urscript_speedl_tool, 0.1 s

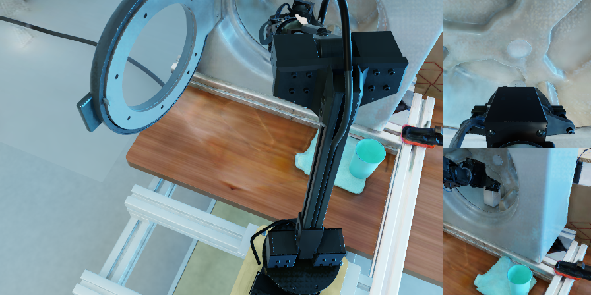R 143 546 578, 32 58 75, 92 0 -39, 30. Camera 709, 0 85 52, 100 -1 0

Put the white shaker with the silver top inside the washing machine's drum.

speedl(in_tool([0.003, 0.000, -0.001, 0.00, 0.00, 0.00]), a=5)
rq_move(255)
